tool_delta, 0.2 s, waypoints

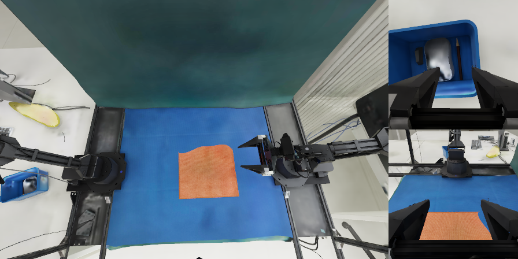R 179 673 177, -100 7 -4, -4 0 100, 69. L -916 828 96, 25 88 -41, -96 16 -25, 41. Camera 944, -2 92 40, 100 2 0

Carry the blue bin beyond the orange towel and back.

L494513493501506506493
